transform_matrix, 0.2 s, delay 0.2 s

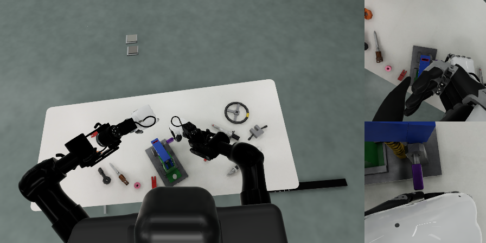R 466 2 64, -20 39 -90, 93 35 -5, 0, tips -36 136 215, -32 151 202, -40 120 159, -60 125 150, -80 130 142. L 438 102 283, 3 -2 -100, 60 -80 4, 56, tips 36 108 226, 29 180 206, 41 123 159, 61 128 151, 82 135 145. Camera 22 -29 1224, 41 -1 -91, -6 -100 -2
right matrix: -0.299 0.934 -0.198 0.466 0.848 0.355 0.395 0.002 0.439 -0.050 -0.897 0.064; gripper: 0.000; thumb: -0.036 0.136 0.215; index: -0.032 0.151 0.202; middle: -0.040 0.120 0.159; ring: -0.060 0.125 0.150; little: -0.080 0.130 0.142
left matrix: 0.797 0.604 0.027 0.438 0.604 -0.796 -0.024 0.102 0.007 0.036 -0.999 0.283; gripper: 0.056; thumb: 0.036 0.108 0.226; index: 0.029 0.180 0.206; middle: 0.041 0.123 0.159; ring: 0.061 0.128 0.151; little: 0.082 0.135 0.145

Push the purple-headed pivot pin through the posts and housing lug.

right matrix: -0.297 0.934 -0.198 0.463 0.848 0.353 0.395 0.007 0.439 -0.050 -0.897 0.065
left matrix: 0.797 0.604 0.027 0.438 0.604 -0.796 -0.025 0.102 0.007 0.036 -0.999 0.283; gripper: 0.060; thumb: 0.036 0.109 0.226; index: 0.029 0.179 0.206
